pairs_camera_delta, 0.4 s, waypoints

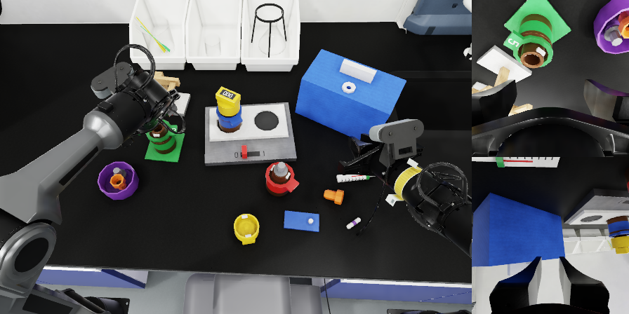R 251 -31 646, -25 -49 83, -96 21 -17, 22. L -200 -74 688, -29 8 95, -75 61 -28, 82. Camera 697, -4 -48 -87

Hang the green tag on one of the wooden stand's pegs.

R: position x=+1 y=-1 z=+0 rotation rx=-0.3 ry=-0.1 rz=-0.3 grip=+1 | L: position x=+19 y=-11 z=+35 rotation rx=+4.3 ry=-5.9 rz=-0.4 grip=+1
